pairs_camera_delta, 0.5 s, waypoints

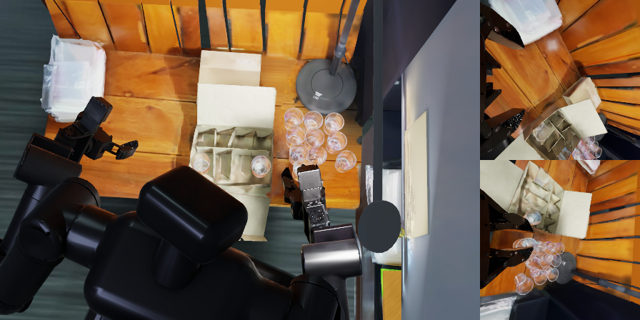R 139 28 1494, -13 -52 84, 98 -18 4, 5. L -299 -82 1513, 36 -26 90, 78 61 -14, 82. Camera 1620, 0 -22 -98

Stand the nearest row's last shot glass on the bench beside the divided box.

R: position x=-204 y=-4 z=-1 rotation rx=+0.3 ry=-4.8 rz=-22.1 grip=-5
